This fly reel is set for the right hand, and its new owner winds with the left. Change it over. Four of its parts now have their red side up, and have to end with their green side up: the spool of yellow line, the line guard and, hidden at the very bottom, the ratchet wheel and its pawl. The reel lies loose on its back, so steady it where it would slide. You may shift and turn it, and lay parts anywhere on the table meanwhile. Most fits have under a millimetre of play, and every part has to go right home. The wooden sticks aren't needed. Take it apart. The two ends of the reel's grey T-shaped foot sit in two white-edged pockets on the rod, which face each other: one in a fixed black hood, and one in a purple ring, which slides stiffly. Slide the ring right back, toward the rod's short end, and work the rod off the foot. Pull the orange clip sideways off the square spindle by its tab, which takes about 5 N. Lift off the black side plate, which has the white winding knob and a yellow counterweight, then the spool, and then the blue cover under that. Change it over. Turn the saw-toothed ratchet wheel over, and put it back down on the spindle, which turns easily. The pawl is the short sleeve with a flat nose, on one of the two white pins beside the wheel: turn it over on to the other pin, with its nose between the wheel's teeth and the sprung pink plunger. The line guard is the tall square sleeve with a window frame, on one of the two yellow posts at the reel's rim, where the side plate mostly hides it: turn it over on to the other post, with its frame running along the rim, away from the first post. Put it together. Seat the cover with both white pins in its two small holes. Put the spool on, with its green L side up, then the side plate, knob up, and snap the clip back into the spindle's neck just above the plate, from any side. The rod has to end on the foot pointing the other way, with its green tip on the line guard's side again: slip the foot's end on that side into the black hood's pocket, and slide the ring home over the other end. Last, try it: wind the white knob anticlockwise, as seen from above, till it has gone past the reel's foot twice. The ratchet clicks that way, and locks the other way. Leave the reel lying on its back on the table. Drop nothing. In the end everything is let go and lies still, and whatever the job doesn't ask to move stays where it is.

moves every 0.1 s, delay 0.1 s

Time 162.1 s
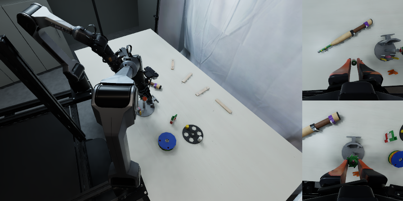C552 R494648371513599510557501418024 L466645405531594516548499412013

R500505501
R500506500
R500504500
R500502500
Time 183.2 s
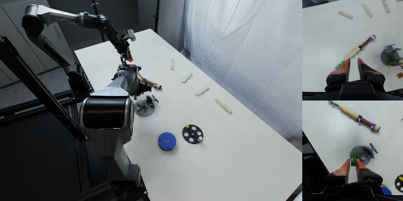C552 R483644371500594535600501497012 L475633427540590515533501406018

R493517501500497499490
R495516501
R496517500
R497517500
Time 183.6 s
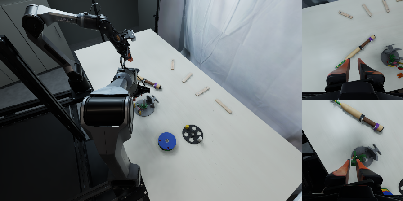C552 R482647371499593536600501499012 L475633427540590515533501406018

R498518499
R498515499
R498512499
R498510499
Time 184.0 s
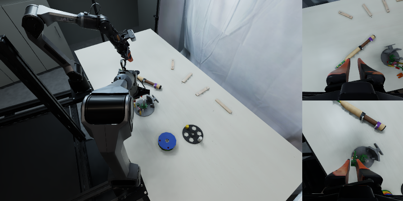C552 R482650371499593536600501499012 L475633427540590515533501406018

R498509499
R498507499
R499504499
R500502500
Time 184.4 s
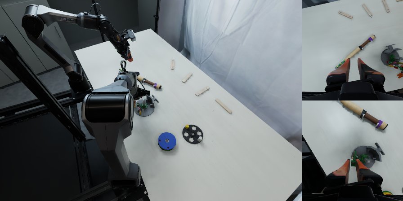C552 R481652371499593536600501500012 L475633427540590515533501406018

hold
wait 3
R501503500499501500490
R502505499
R502506499
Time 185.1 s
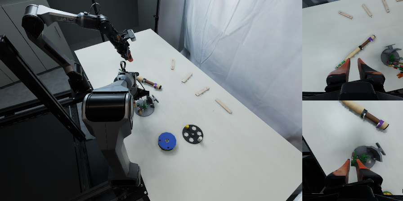C552 R481653371499594535600501500012 L475633427540590515533501406018

R502505500
R502505500
R502504500
R502506500
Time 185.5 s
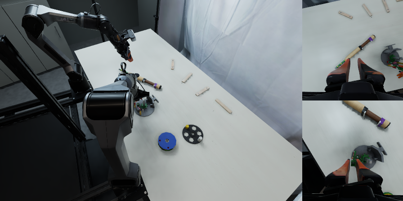C552 R481655371500594535600500500012 L475633427540590515533501406018

R502508499
R501507499
R501508499
R501509499
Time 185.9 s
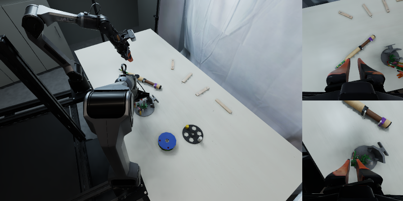C552 R481656371500594535600500500012 L475633427540590515533501406018

R501508499
R501508499
R501508499
R501507499
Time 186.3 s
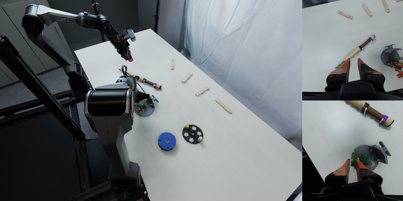C552 R481659371500594535600500500012 L475633427540590515533501406018

R501508499
R501508500
R501508500
R501508500
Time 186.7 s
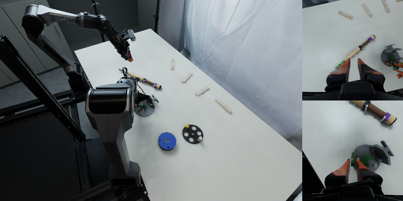C552 R481661371500594535600500500012 L475633427540590515533501406018

R501508500
R501506500
R501504500
R501503500
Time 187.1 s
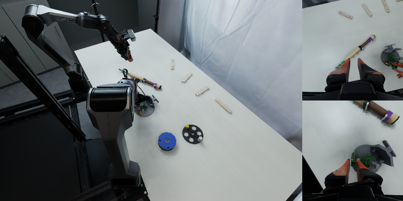C552 R481663371500594535600500500012 L475633427540590515533501406018

R500500500500500500490
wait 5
R500500500500500500514
R500500500500500500512
R500500500500500500509
hold
